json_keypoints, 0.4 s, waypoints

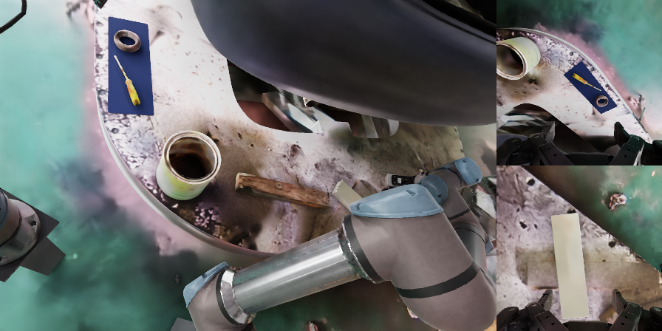R 645 -589 139, 3 2 -100, -96 27 -2, 88. L 375 354 442, 51 -4 -86, 3 100 -3, 88. Camera -5 -4 847, 54 -13 -83, 41 -82 39
{"right": {"points": [641.4, -592.2, 259.2, 696.7, -604.0, 140.4, 593.2, -574.5, 138.1]}, "left": {"points": [314.1, 358.7, 545.3, 376.8, 408.0, 440.7, 373.7, 300.5, 443.5]}}

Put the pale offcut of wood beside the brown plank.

{"right": {"points": [670.9, -609.0, 232.4, 723.6, -617.6, 112.3, 617.3, -601.0, 112.6]}}
